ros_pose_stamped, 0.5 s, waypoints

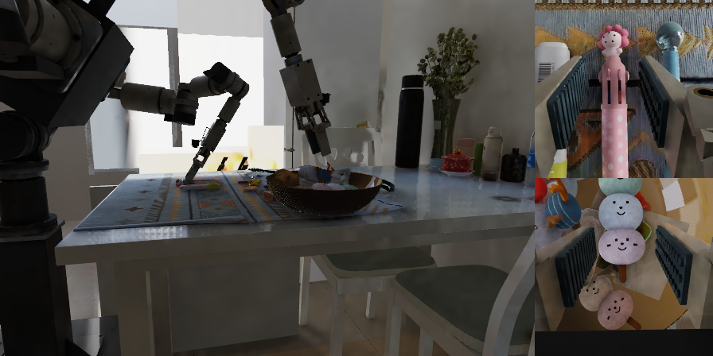R 548 -259 149, 34 3 -94, 9 -100 0, 37. L 272 127 35, -53 0 -85, 0 100 0, 31. Camera 273 -960 214, 22 96 -17, 98 -22 0
right_pose: {position: {x: 0.5485, y: -0.2589, z: 0.1491}, orientation: {x: -0.984, y: -0.045, z: -0.171, w: 0.006}}
right_gripper: {position: 0.0365}
left_pose: {position: {x: 0.2724, y: 0.1274, z: 0.0346}, orientation: {x: 0.001, y: -0.962, z: 0.001, w: 0.274}}
left_gripper: {position: 0.0307}

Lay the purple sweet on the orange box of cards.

right_pose: {position: {x: 0.5484, y: -0.2591, z: 0.1489}, orientation: {x: -0.984, y: -0.045, z: -0.171, w: 0.005}}
right_gripper: {position: 0.0359}
left_pose: {position: {x: 0.2851, y: 0.1279, z: 0.0889}, orientation: {x: 0.001, y: -0.962, z: 0.001, w: 0.274}}
left_gripper: {position: 0.0313}
